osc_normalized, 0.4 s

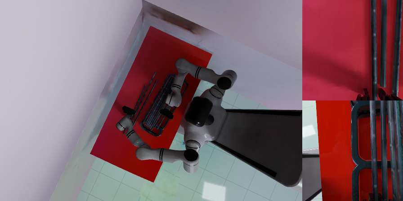R 170 -16 64, -12 2 -99, 99 -9 -12, 11. L 418 234 19, 1 0 -100, -100 -1 -1, 26. Camera 302 68 1326, 2 -4 -100, -91 -42 0

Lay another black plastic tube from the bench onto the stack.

[0.016, 0.001, -0.004, -0.002, -0.002, 0.007, 0.19, -0.001, 0.000, -0.023, -0.005, 0.003, 0.001, 1.00]
